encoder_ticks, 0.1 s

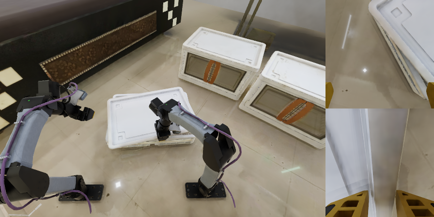R joints 39 100 84 -70 -9 116, 245 -79 131, -4 17 -98, -97 -23 0, 24. L joints 9 78 81 -61 19 26, 329 305 248, 54 -25 -81, -40 -92 1, 93. Camera -114 -67 831, 61 -4 -79, -2 -100 3
2490,3181,3006,1249,1943,3364,24,2150,2935,2967,1348,2264,2349,93

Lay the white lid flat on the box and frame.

2490,3201,3002,1275,1951,3369,0,2150,2935,2967,1348,2264,2349,93
